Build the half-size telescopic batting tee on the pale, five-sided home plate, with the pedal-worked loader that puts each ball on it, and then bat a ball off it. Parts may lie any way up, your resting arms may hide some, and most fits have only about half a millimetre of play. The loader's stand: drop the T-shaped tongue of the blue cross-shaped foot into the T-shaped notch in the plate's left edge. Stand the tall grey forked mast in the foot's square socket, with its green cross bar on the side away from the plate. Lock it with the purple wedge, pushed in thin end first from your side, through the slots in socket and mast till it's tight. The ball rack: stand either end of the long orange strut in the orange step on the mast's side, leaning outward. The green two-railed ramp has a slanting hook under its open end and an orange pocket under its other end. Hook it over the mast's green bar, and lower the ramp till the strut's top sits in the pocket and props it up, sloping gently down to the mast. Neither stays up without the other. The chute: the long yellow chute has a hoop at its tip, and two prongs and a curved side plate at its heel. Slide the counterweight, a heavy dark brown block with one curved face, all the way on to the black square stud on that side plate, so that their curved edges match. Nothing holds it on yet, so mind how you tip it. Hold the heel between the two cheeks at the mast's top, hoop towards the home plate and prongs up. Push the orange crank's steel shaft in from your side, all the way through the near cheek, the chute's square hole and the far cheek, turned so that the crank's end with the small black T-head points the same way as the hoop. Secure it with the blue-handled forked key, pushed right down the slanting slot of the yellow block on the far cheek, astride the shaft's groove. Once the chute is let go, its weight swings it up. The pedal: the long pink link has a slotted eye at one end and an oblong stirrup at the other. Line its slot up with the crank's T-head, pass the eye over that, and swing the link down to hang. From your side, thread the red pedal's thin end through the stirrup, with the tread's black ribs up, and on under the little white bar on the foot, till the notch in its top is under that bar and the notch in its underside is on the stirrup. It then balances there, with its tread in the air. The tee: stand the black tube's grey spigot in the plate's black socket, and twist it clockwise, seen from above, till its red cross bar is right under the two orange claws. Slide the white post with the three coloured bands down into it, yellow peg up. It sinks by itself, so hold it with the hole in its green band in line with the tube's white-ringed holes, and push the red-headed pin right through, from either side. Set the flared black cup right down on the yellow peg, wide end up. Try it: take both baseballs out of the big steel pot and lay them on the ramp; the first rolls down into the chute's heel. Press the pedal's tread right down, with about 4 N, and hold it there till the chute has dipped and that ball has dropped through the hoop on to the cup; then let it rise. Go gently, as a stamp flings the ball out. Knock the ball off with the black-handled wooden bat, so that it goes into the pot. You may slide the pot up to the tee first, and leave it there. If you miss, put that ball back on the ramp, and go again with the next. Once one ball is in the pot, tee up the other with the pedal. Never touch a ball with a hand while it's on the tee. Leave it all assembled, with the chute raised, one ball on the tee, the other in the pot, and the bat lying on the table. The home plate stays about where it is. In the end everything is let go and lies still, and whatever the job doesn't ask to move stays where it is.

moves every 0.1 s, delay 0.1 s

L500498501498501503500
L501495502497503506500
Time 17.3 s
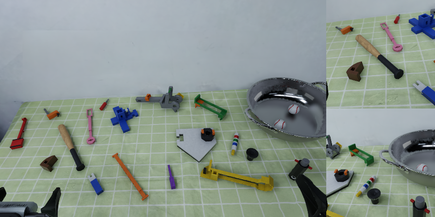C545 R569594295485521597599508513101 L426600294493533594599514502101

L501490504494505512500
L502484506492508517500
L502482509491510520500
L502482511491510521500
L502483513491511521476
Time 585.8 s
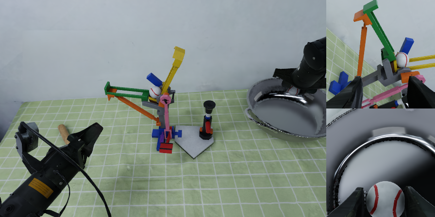C545 R593607371523585547588503452033 L456588323539509592552416486039

R466486483500494502490
R462484480500494503490
R469487485500495502490
R469488484500495502490
R467489481500494502490
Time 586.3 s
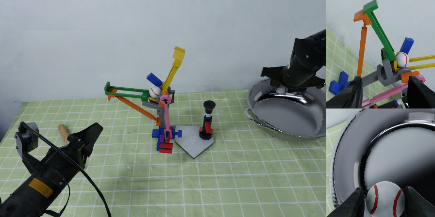C545 R580601366518585550592504460033 L456588323539509592552416486039

R463487478499493503490
R470490482499495502490
R470490482500494502490
R467490479500493502490
R463488477500492502490
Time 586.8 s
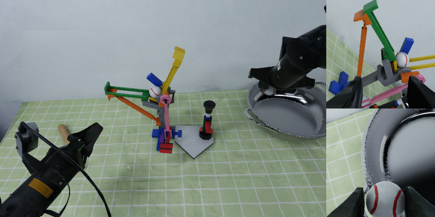C545 R569597361512584553595506468033 L456588323539509592552416486039

R471490482499494502490
R471491481499494502490
R469491478499493501490
R464489475500492501490
R472491480500493501490
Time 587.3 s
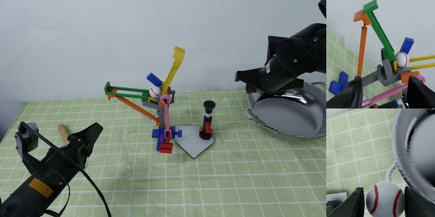C545 R554591353504584555598508480033 L456588323539509592552416486039

R473491481500493501490
R471490480500492500490
R466489476500491500490
R473491481500493500490
R475491482500493500490
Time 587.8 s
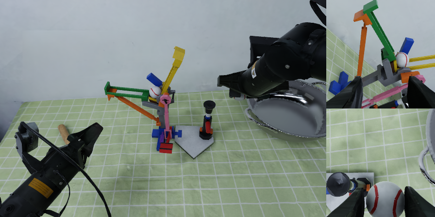C545 R541587346496583556599510492033 L456588323539509592552416486039

R472489481500492500490
R466486479501490500490
R473487484501492500490
R473486486502493500490
R470485486502492500490
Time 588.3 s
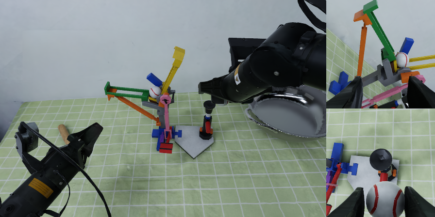C545 R529584340489583555599510503033 L456588323539509592552416486039

R464483484503491500490
R472487488502493500490
R472490491502493499490
R468491493502493499490
R462491492502492499490
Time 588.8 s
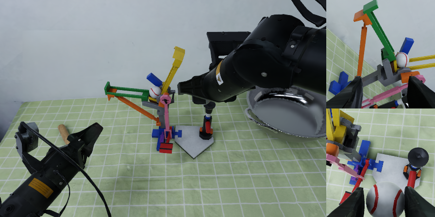C545 R517578335482580557598512515033 L456588323539509592552416486039

R472494494501494499490
R472495496502495499490
R468494499502495499490
R463493500503494499490
R459494502503494500490
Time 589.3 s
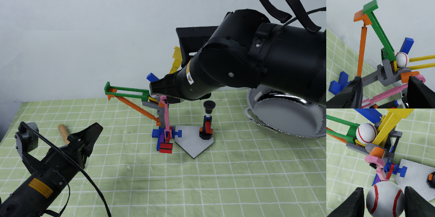C545 R501573334476577558596512525033 L456588323539509592552416486039

R459496505504495500490
R464498506503496499490
R465501510503497499490
R464502514504498500490
R474503511
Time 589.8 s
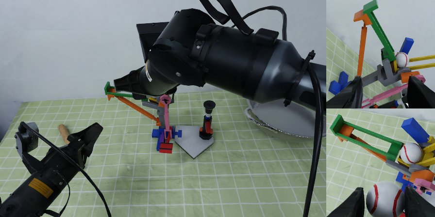C545 R485571337470574561594512532033 L456588323539509592552416486039

R474506513503500500490
R472506517503500500490
R472509521504500500490
R475512521503500500490
R479514522503501500490
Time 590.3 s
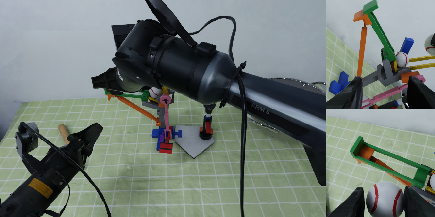C545 R473574344469570564594512533033 L456588323539509592552416486039

R481514523504501500490
R488509515
R492508515
R493506516502501500490
R495506516
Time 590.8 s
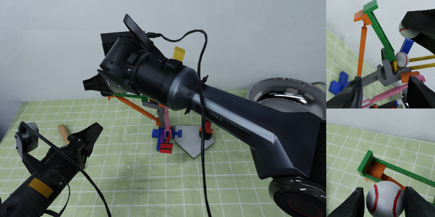C545 R465578351468567567594512533033 L456588323539509592552416486039

R499508514
R502509512
R503508510
R502507508
R501505506
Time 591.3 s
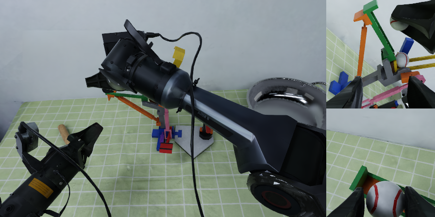C545 R465581357469566568594511532033 L456588323539509592552416486039

R501505506
R501505506
R501505506
R501505503
R500504501
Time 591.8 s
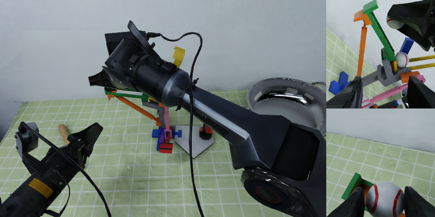C545 R465582360469566568594511532033 L456588323539509592552416486039

R500503499
R500503499
R500503499
R500503499
R500502499
R500502500
hold
